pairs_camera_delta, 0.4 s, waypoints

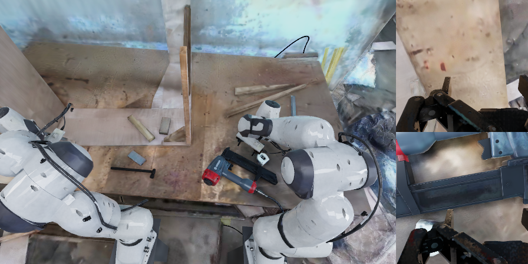R 262 100 1168, -18 65 74, -76 -57 31, 88. L -690 122 1014, -2 54 84, -26 81 -53, 88. Camera 1141, 1 -54 -84

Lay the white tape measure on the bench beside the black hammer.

R: position x=+62 y=+4 z=+11 rotation rx=-2.8 ry=+4.4 rz=+7.0
